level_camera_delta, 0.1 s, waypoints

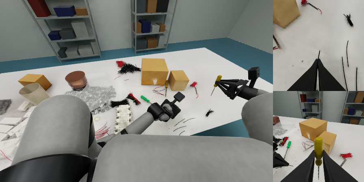R 432 330 378, -56 17 81, 82 1 57, 17. L 249 517 344, 67 59 45, 56 0 -83, 2. Base. Camera 573, 1 73 69, 100 -1 0

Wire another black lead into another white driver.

R500500500499500500483 L500496500499500500498 B500500500
